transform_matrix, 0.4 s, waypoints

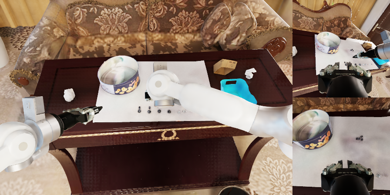R 696 -11 55, 56 2 -83, 0 -100 -2, 16. L 566 197 169, 71 -50 -50, -36 -86 37, 24. Camera 86 58 765, 66 -3 -75, -5 -100 0
right matrix: 0.830 -0.002 0.558 0.696 -0.012 -1.000 0.015 -0.011 0.558 -0.019 -0.830 0.055; gripper: 0.016
left matrix: 0.613 -0.355 0.706 0.566 0.081 -0.860 -0.503 0.197 0.786 0.366 -0.498 0.169; gripper: 0.024

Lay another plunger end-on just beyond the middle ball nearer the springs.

right matrix: 0.808 0.137 0.572 0.802 0.050 -0.985 0.166 -0.105 0.587 -0.105 -0.803 0.050
left matrix: 0.611 -0.355 0.707 0.566 0.081 -0.861 -0.502 0.197 0.787 0.364 -0.497 0.169; gripper: 0.025
